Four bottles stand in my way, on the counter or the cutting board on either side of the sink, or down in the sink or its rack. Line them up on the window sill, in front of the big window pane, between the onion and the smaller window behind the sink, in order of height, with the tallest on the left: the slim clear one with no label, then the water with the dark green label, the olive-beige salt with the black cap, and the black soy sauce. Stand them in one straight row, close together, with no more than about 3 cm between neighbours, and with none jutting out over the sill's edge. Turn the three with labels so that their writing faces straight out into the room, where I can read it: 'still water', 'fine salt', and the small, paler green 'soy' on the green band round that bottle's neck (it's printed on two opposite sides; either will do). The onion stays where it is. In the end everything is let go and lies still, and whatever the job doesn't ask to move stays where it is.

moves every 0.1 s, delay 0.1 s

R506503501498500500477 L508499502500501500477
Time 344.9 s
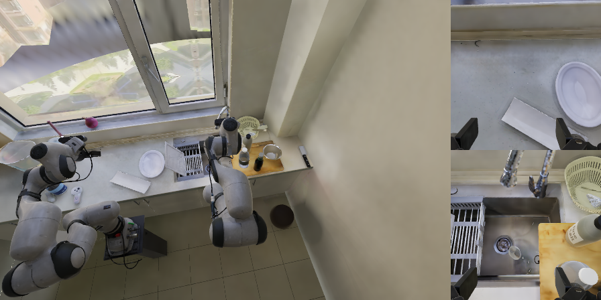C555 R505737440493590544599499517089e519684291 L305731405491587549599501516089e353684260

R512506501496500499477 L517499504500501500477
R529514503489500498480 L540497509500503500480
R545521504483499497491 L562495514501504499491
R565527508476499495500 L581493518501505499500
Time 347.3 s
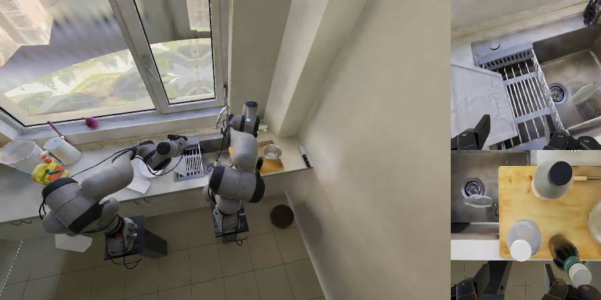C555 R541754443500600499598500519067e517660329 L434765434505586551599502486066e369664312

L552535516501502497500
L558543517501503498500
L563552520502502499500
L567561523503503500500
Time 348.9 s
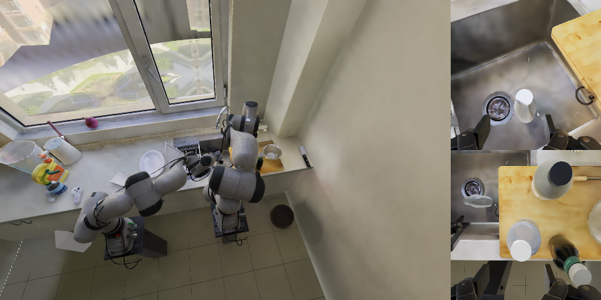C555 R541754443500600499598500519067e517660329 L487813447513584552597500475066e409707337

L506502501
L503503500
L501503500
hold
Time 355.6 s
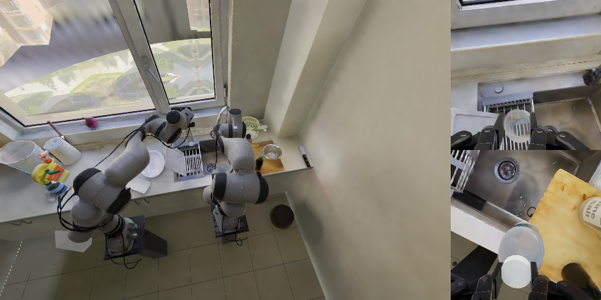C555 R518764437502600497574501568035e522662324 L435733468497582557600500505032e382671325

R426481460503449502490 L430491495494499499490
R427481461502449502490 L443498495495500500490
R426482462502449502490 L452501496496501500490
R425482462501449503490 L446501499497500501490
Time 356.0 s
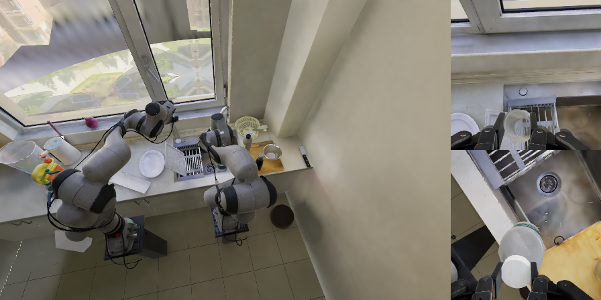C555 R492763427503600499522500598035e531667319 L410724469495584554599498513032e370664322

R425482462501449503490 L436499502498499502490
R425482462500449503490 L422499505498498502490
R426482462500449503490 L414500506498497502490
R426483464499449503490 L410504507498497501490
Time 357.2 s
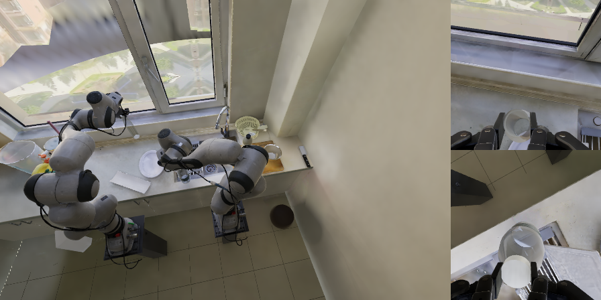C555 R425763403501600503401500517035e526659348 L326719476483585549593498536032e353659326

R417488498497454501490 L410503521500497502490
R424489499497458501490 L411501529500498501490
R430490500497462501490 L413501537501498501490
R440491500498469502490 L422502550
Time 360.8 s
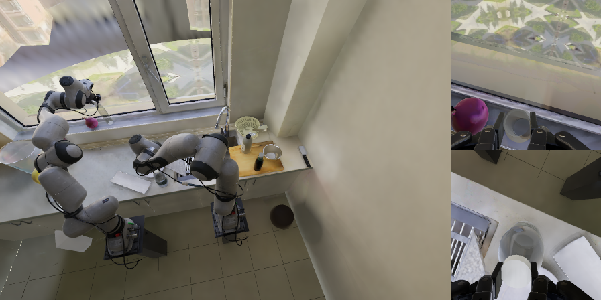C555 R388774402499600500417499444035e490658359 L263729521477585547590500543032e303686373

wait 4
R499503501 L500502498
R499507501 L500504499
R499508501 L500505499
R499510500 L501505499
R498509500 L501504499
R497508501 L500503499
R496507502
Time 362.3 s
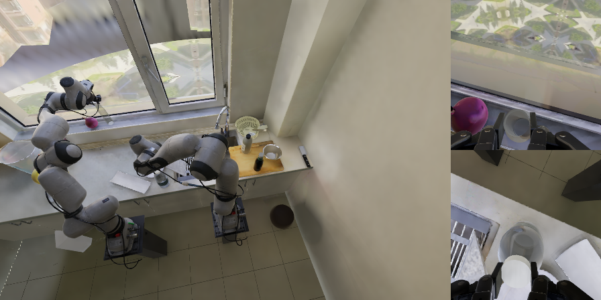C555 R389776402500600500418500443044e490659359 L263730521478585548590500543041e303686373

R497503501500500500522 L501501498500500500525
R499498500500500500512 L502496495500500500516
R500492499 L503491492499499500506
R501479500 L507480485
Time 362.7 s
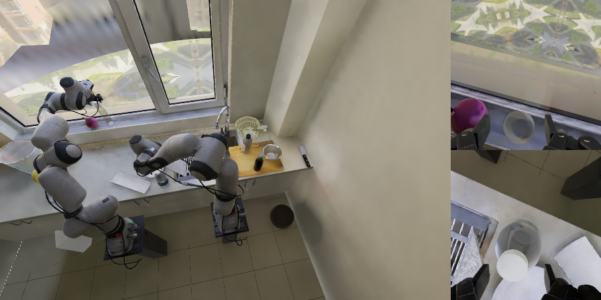C555 R388775402498600500418499443067e490659359 L263730521477584548590500543066e303685372

R503467499 L511471479
R515459502499504498500 L521470468
R526455506499506498500 L530472458498499498500
R548461515499513498500 L544486444497499498500
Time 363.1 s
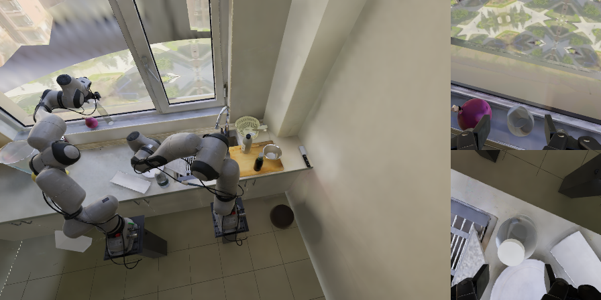C555 R387766404498600500417498444067e494658358 L266720516476583550590500543066e307678366

R567469523500519498500 L555498433497499498500
R584481530500524498500 L563513426
R596491532501527498500 L566523421498498500500
R601497531500528498500 L565528418498497501500
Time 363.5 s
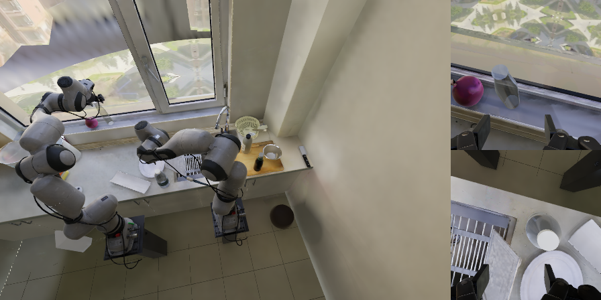C555 R402758413498600500409498459067e504657357 L282719503480584549591498541066e315667353

R602500528500528498500 L563529418499496501500
R601501526500528499500 L562526419499497502500
R599502526500528499500 L561522421500498503500
R597502525500528499500 L562519423501499503500
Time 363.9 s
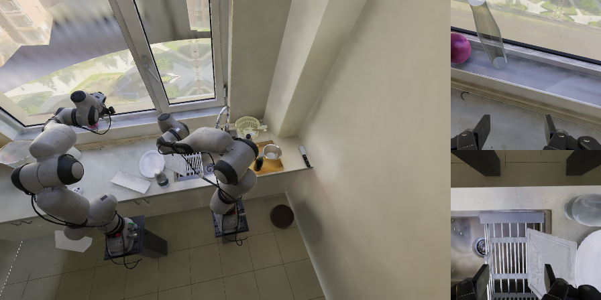C555 R433757428498600500401498490067e521658351 L305730480480586546590498543066e339659333

R595502525500528499500 L565516426502500503500
R594502525500528499500 L566513429503500503500
R592502526500529499500 L567512431503501502500
R591503526499529499500 L568512433503501501500
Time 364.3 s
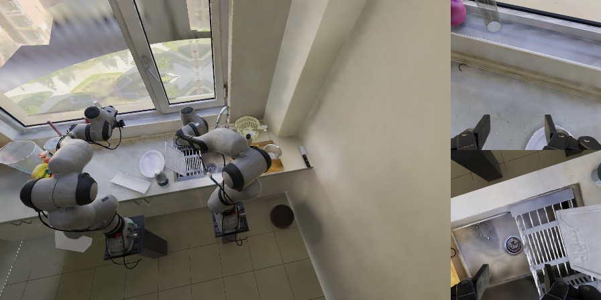C555 R457757439498600501401498515067e529659345 L321738461478586545590500544066e357660317

R590503526499528498500 L570512434503500501500
R589504527499528498500 L571512435503500500500
R588504528499528498500 L573513435503501500500
R587502531499528498500 L575515433
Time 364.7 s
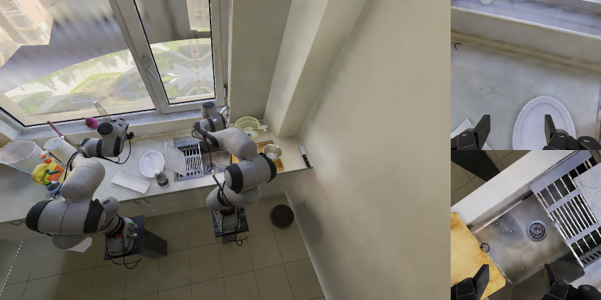C555 R485757449498600502409497542067e531661340 L340744442477585546590501544066e367667296

R587502534498529498500 L576515433
R587503537498529497500 L577515432
R587505539498529497500 L577515433
R586506541497529496500 L578516433
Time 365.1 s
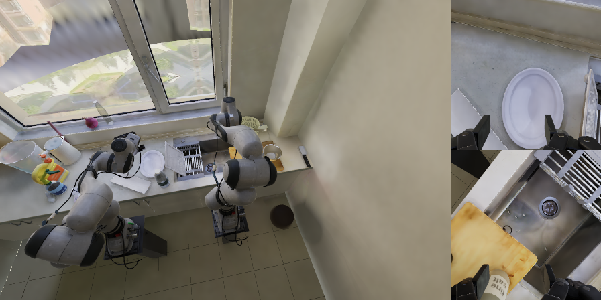C555 R515756461497600503427496568067e530660343 L362752421476585547590501544066e368679273

R585506542497529497500 L579516432
R577506540497527497500 L574515437
R571506539497525497500 L570514441
R554506531497519497500 L557510453
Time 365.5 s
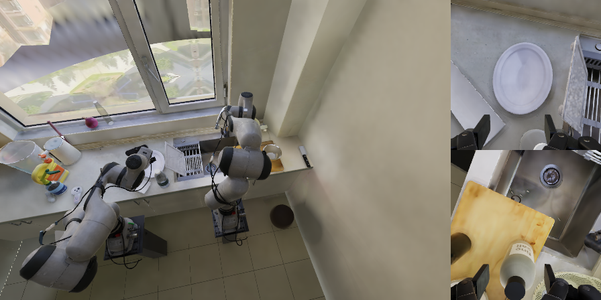C555 R537756470498600503446496584067e525658352 L378758405475584548589501545066e363689260

R540506524497514497500 L548507462499502498500
R523505516497508498500 L536503474498502498500
R512505509498504499500 L529501482497503498500
R505504504 L526499486497503498500
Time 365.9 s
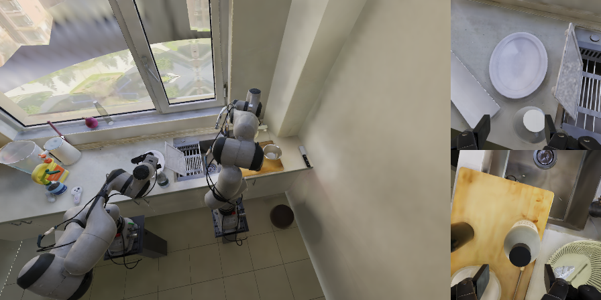C555 R549756477500600502458498591067e519658363 L385761397474583550589500546066e359694254

R503503500 L526499487497503497500e499502498
R502503499 L526499487497503498500
R502503498 L526499487497503498500
R501502498 L522498489498504499500
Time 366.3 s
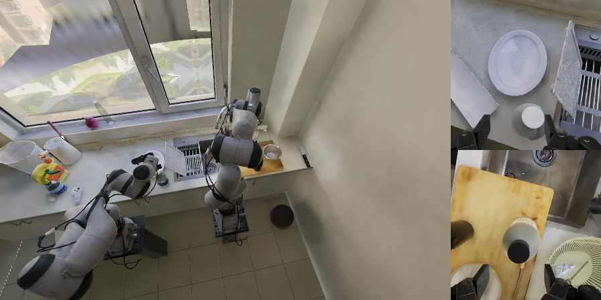C555 R550757478500600502459499591067e518658364 L387761396475584549589499546066e359695254

R500502499 L516498493498503499500
R498501499 L509499496
R498500500 L503500499
R498500500
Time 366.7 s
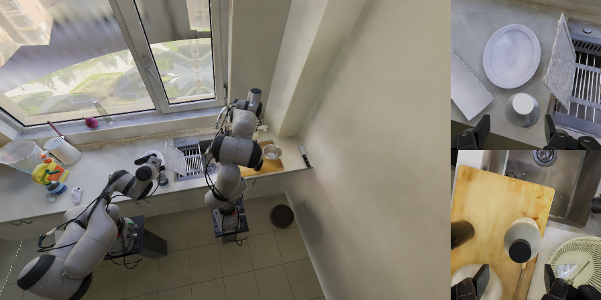C555 R550757478500600501459499591067e518658365 L392760394477585548590499544066e358695253

R498499499
hold
L498501501
L498501501
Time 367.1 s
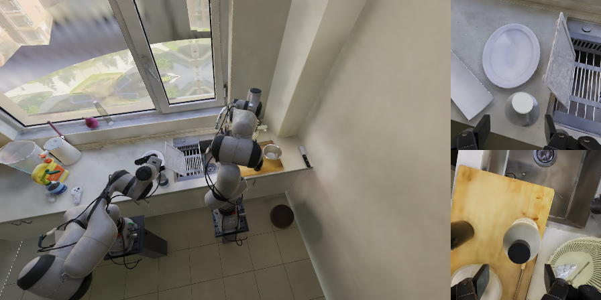C555 R550757478500600501459499591067e518658365 L392760394477585548590499543066e358695253

L498501501
L498501501
L498501501
L498500501
hold
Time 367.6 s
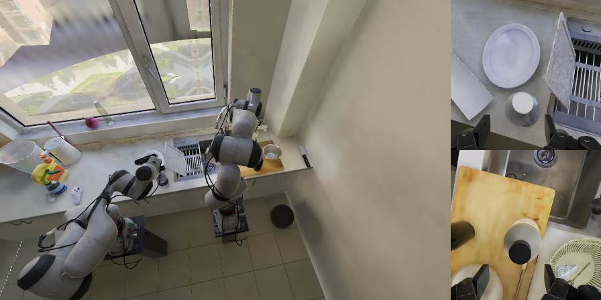C555 R550757478500600501459499591067e518658365 L392760394477585548590500543066e358695253

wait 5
R500509500 L500508504
R501518500 L499516507
R501528500 L498524512
R502537502 L497529517
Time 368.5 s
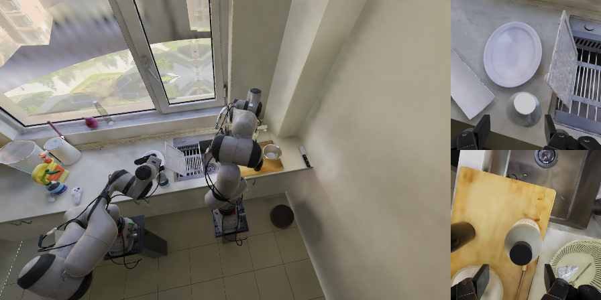C555 R550759477500600500459500591067e518658366 L391762394477585547590500544066e359694254

R502539504 L497528518
R503538505 L498526518
R504535505 L499524516
R504533505 L499523515
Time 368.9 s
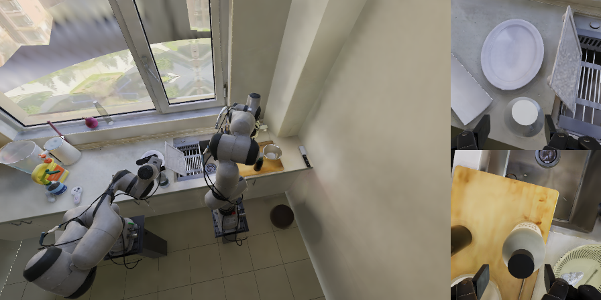C555 R549768477499600499459500591067e515659369 L389771399477586546590500545066e364691259

R505529504 L500520513
R505525504 L500517511e513495511
R506519504 L502511508e510498507
R506513503 L503506506
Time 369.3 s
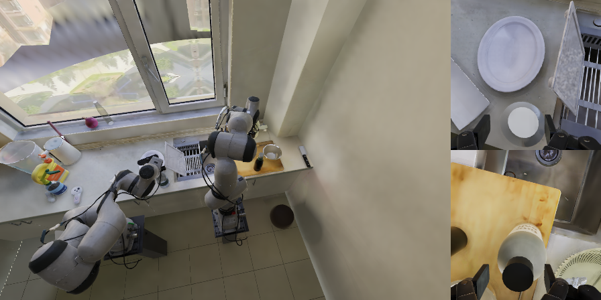C555 R549774477499600499459500591067e513659372 L388776401477586545589500545066e367688262

R506510503 L503502505503502500500
R506508503 L504501505503502500500
R506508503502500499460 L502501503502501500460
R505508503502500499460 L501501502501500500460
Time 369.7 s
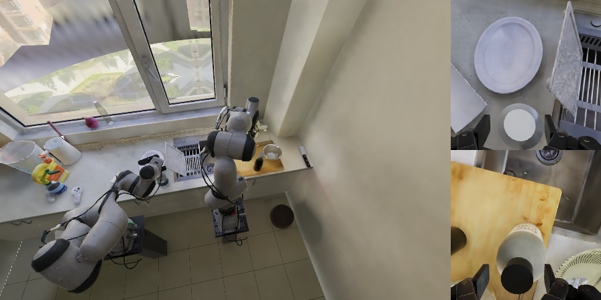C555 R549775477500600500459500591063e512660373 L389776402478585547590500543062e368688263

R505507501501500499460 L500501501501500500460
R503506501500500500460 L500500501500500500460
R501503501500500500460 L500500500500500500460
R500502500500500500463 L499501499500499500464
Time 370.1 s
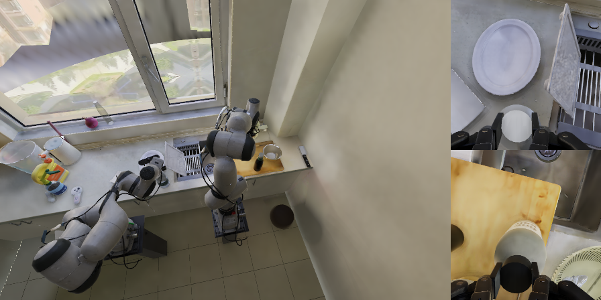C555 R550776478500600501459499591037e512660374 L389776403478585548590499543035e368689263

R500502500500500499463 L499501499499499500465
R500502500500500499463 L499501499499499500465
R500502500
R500502500
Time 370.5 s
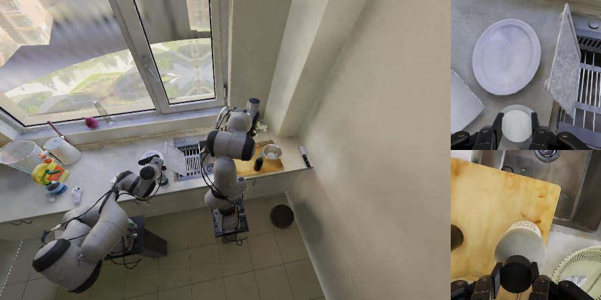C555 R550776478500600501459499591037e512660374 L389776403478585548590499543035e368689263

R501502500
R501502500
R501502499
R501502499
R501502499
R501502499
R501502499
R501502499 L500501498
R501502499 L500501498
R501502499 L500501498
R500502499
R500502499
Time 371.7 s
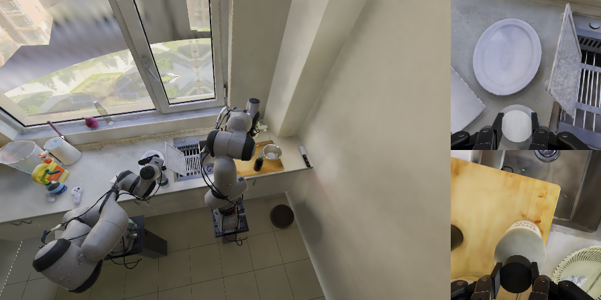C555 R550776478500600501459499591037e512660374 L389776403478585548590499544035e368688263

R501502499
R501502499
R501502499
R500494499 L500493499
R500486499 L500486499
R495475496499499499490 L496470503
R489464492499497500490 L494455507
R469459479500492500490 L489442516504503501490
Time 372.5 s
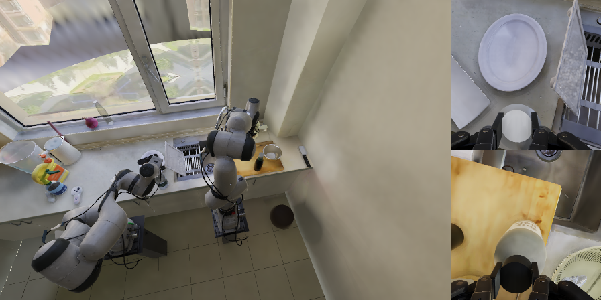C555 R550776478501600500458500591037e513659373 L387775401476587543589501546035e368688263

R451454467501488501490 L485433524507504501490
R431459454502484503490 L477430530508505501490
R419465443503482504490 L470429534508504502490
R415472436503480504490 L460425540507504502490
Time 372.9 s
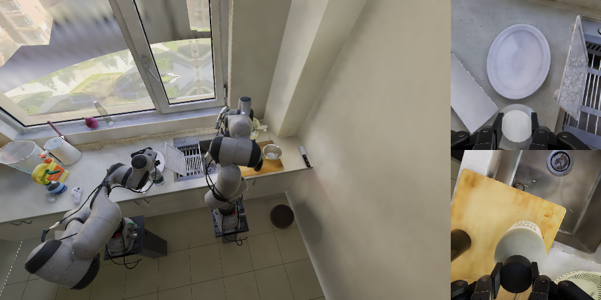C555 R533769469503600498444504582037e519658359 L379762406478588542588500547035e367686265

R415476434503479504490 L454421545507503503490
R417479434503479503490 L447420550507503503490
R420480435503479502490 L444420553507503503490
R421481437503479501490 L440427556506503503490
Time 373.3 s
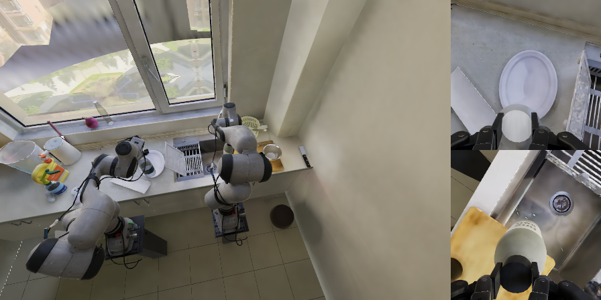C555 R509768454500600498428502569037e527659344 L365747416477587543588500548035e370683269

R423482438504479501490 L438432558505503502490
R424482440504479501490 L436440562504504502490
R424482440503479501490 L434445566505504502490
R422482440502479502490 L432452571506504502490
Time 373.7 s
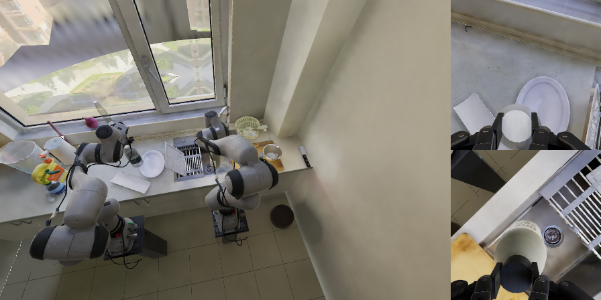C555 R481767434501600499412502547037e534663334 L341733431476588542587500549035e371674285

R421482441501479502490 L431457573506504502490
R420482444501479502490 L430461575506504503490
R419483446501480502490 L429463577506505503490
R416484452501480502490 L432464582507505503490
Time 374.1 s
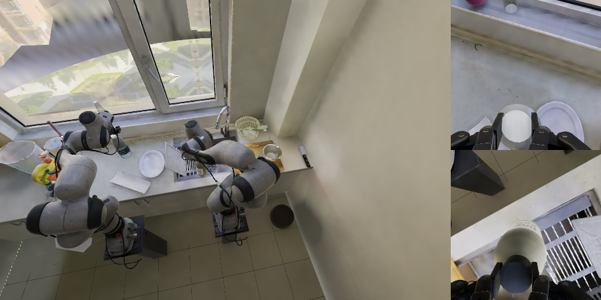C555 R456767416501600500403501524037e536663336 L318729447476588541586500551035e364664305

R412485459501479502490 L434464585507505503490
R407487471500479501490 L442466592507505503490
R402488479500479500490 L450466599507505503490
R404489490500480500490 L465468607508504502490
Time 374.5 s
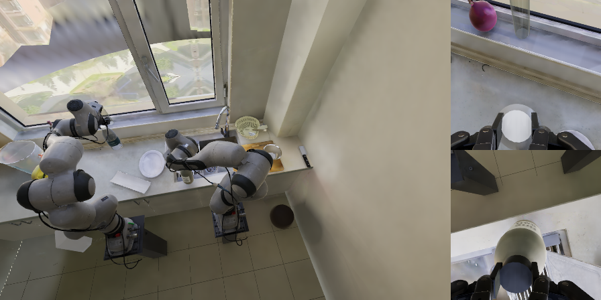C555 R434767404499600501400499504037e531661343 L299728463475588540587502550035e350658323

R407491498500481500490 L476468612509503501490
R416492505500483500490 L486469608509503500490
R424493508500485500490 L490470602508503499490
R435493508500488500490 L492470588507502499490
